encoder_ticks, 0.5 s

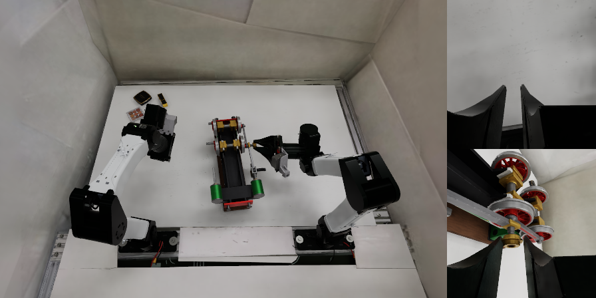R joints 13 92 32 40 -69 -80, 314 -85 142, 11 99 -13, 51 6 86, 26. L joints -12 78 63 -53 1 1, 269 252 141, 37 -8 -93, -21 -98 0, 18. Camera -178 44 953, 51 0 -86, -1 -100 0
2195,3097,2409,2498,1259,1140,26,1913,2931,2764,1444,2056,2056,18

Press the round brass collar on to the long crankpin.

2218,3104,2407,2527,1287,1162,13,1913,2931,2764,1444,2056,2056,19
